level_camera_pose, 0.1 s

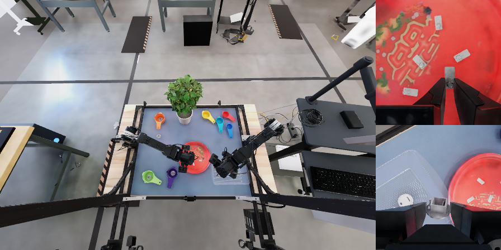R 190 891 104, -31 94 -11, -82 -21 53, 32. L 6 968 176, 43 90 3, -13 9 -99, 8. Camera 1035, 0 90 43, 100 0 0
R547723276469594489418479553032 L502742294543590503487509401008

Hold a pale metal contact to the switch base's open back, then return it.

R549724275472595491415480549000 L501744294539592500483507402000
